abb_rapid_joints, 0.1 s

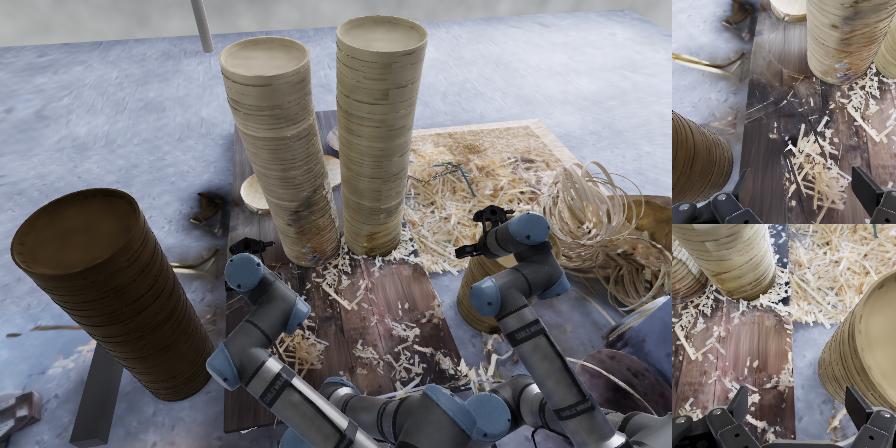R joints -75 -56 -110 -78 83 14, 385 -317 417, 45 -1 -89, -2 -100 0, 87. L joints -43 -53 -110 -85 71 41, 372 322 424, 48 3 -88, 4 -100 -1, 88. Camera -244 202 1320, 67 -11 -74, -16 -99 0
T_ROB_R: MoveAbsJ [-74.5,-56.4,-110.0,-77.6,82.8,14.5], vmax, fine, tool0;
T_ROB_R: g_MoveTo 87.5;
T_ROB_L: MoveAbsJ [-43.3,-53.3,-109.7,-85.2,71.0,40.5], vmax, fine, tool0;
T_ROB_L: g_MoveTo 87.5;

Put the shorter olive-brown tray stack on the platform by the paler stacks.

T_ROB_R: MoveAbsJ [-90.8,-68.9,-99.0,-82.2,93.7,10.8], vmax, fine, tool0;
